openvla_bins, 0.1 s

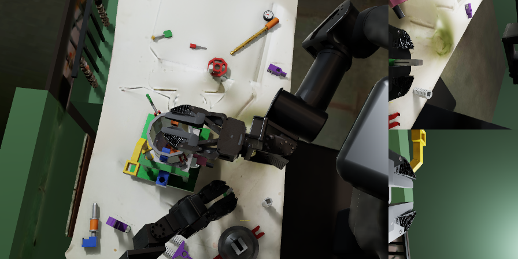R -54 -12 888, -96 -26 8, 27 -92 29, 23. L 82 159 1022, 72 -30 63, 55 80 -25, 10. Camera 1105, 0 -30 -96

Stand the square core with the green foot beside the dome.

128 128 128 128 128 128 72 129 127 130 129 129 129 0
